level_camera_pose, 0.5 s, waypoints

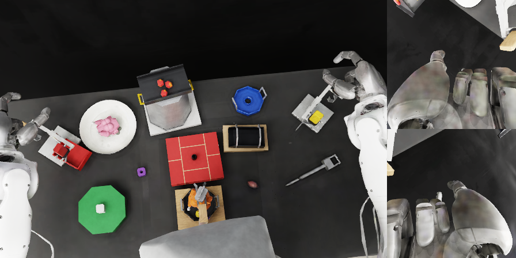R 362 839 454, -52 62 59, -73 4 -68, 31, tips -42 -75 198, -40 -114 198, -19 -77 100, 0 -79 94, 19 -84 81. L -405 839 338, 35 62 70, -90 2 43, 74, tips -54 58 200, -53 144 200, -17 76 101, 2 78 95, 21 81 85. Camera 1073, 0 95 32, 100 0 0
R590710363448562559427504432031t500500500i500500500m500500500r500500500l500500500 L399710335535562570410502543074t500500500i500500500m500500500r500500500l500500500

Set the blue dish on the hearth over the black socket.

R563739366458587526450502413032 L399710334535562570410502543077t500501500
